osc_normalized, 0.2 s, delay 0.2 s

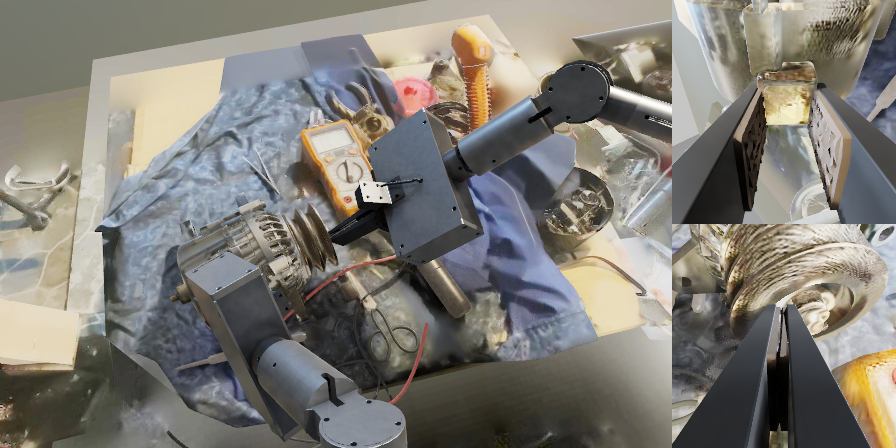R 477 102 91, 6 72 -69, 100 -8 0, 0. L 414 265 116, 63 35 -70, -69 -17 -71, 20. Camera 196 187 647, 47 -13 -87, -26 -97 0

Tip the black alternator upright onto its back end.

[-0.001, 0.012, 0.017, 0.002, -0.003, 0.027, 1.00, -0.007, 0.017, 0.000, -0.028, -0.013, -0.001, 1.00]
